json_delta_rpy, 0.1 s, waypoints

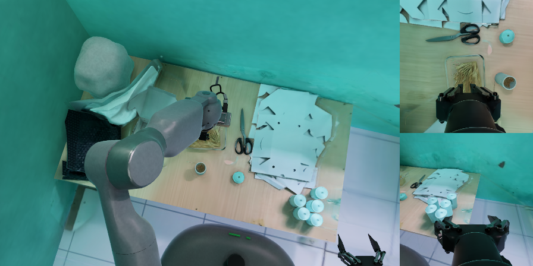R 297 -332 111, 76 22 -60, 28 -96 -1, 97. L 508 230 70, 0 0 -100, -99 -14 0, 18. Camera 257 170 1236, 21 6 -98, 26 -97 -1

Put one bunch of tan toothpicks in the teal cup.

{"left": {"position": {"x": -0.2, "y": -7.4, "z": -4.9}, "rotation": {"roll": -0.2, "pitch": -0.1, "yaw": 0.4}, "grip": 0.17}}
